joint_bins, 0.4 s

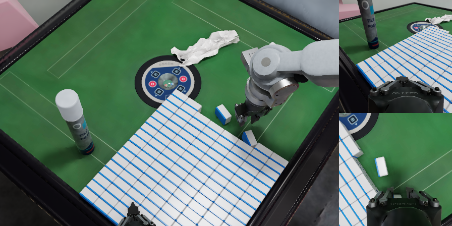R joints 20 12 -87 103 144 -29 54, 373 -444 35, 9 -8 -99, -44 -90 3, 30. L joints 36 -54 54 -112 -63 17 -47, 417 -74 41, 67 -46 -59, -57 -82 0, 0. Camera 137 76 987, 36 -36 -86, -70 -72 0

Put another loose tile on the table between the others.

123 118 125 146 107 150 119 74 128 128 128 128 128 128 128 0
